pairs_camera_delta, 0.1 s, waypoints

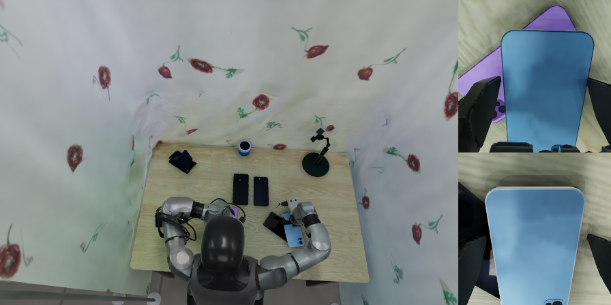R 275 305 1191, -1 41 91, 99 -9 6, 81. L -11 310 1148, 11 60 79, -63 66 -41, 70. Camera 1206, 1 -48 -87

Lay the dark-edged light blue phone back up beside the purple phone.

R: rotation rx=-0.3 ry=-0.2 rz=-0.2 grip=+1 | L: position x=+31 y=+3 z=+0 rotation rx=+0.6 ry=+8.0 rz=+13.3 grip=-41
